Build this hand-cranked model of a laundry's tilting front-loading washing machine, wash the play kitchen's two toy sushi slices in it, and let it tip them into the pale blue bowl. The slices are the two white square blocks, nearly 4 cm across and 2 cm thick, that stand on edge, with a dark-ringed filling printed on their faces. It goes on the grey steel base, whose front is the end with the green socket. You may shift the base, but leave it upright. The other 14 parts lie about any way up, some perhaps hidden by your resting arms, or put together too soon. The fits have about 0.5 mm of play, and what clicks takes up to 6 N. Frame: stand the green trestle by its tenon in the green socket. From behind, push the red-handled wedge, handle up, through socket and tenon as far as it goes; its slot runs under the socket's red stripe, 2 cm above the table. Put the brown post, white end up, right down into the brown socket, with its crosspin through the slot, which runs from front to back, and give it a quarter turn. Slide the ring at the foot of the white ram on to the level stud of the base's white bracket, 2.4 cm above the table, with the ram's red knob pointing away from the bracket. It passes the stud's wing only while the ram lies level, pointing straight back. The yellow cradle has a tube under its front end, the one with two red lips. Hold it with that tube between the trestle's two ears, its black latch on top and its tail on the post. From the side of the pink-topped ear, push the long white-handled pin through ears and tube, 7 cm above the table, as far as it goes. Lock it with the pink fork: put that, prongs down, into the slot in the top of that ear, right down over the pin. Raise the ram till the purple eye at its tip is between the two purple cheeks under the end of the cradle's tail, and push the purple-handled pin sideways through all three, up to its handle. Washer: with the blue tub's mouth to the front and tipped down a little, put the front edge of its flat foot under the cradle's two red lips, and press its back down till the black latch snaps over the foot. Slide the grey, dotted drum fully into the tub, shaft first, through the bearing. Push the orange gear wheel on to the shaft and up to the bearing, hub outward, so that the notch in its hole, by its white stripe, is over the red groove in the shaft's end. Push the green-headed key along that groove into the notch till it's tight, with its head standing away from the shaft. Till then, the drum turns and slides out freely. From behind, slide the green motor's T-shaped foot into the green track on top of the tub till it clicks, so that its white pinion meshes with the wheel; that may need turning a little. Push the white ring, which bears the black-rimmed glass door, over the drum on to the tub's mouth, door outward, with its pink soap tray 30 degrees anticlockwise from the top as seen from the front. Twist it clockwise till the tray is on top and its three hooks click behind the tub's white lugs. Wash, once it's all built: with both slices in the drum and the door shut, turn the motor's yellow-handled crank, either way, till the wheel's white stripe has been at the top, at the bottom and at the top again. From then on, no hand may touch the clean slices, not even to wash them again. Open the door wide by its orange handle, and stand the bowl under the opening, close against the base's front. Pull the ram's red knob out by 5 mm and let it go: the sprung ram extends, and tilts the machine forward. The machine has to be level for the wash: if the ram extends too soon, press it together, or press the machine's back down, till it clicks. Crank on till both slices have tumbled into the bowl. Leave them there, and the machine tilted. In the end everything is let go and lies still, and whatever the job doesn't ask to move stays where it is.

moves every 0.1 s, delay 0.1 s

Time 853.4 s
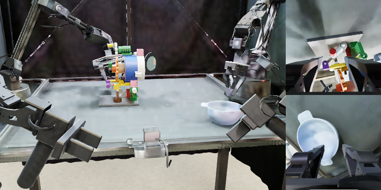C517 R576576475486597482560523577037 L469579534521570431402517487044

R504507504502500497500
R504507504502500497500
R505507504502500497500
R504507504503500498500
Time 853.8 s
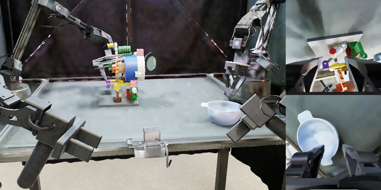C517 R577576475486597482560523577037 L469579534521570431402517487044

R504507504503500498500
R504507504502500498500
R504507504502500497500
R504507504502500497500
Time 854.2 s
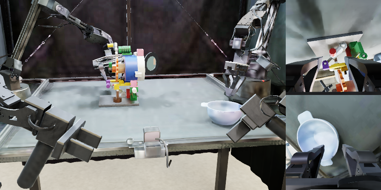C517 R576576475486597482560523577037 L469579534521570431402517487044

R505507504502500497500
R504507504502500498500
R504507504503500498500
R504507505503500498500
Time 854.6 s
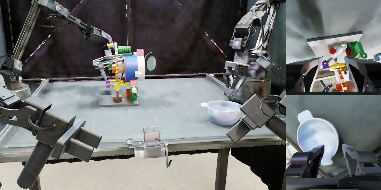C517 R577576475486597482560523577037 L469579534521570431402517487044

R504507505502500497500
R504507504502500497500
R504507504502500498500
R503507505503500498500
